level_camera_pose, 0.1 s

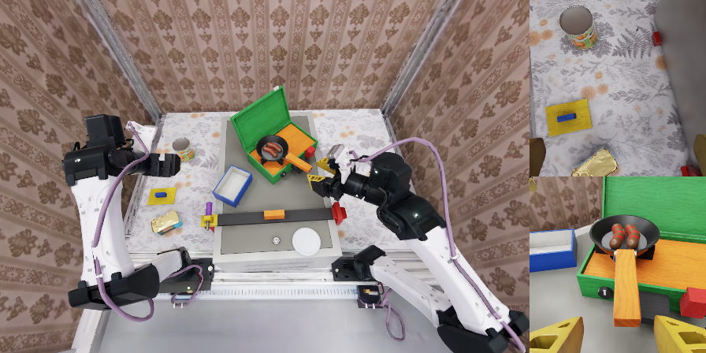R 122 522 315, -76 32 57, 60 -2 80, 44. L -325 543 368, 9 82 56, 99 -1 -14, 93. Camera 845, -3 87 50, 100 3 0
R531631329424532557560498580044 L419636342509582556599499486093

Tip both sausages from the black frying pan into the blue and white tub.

R527633333426532559563500578044
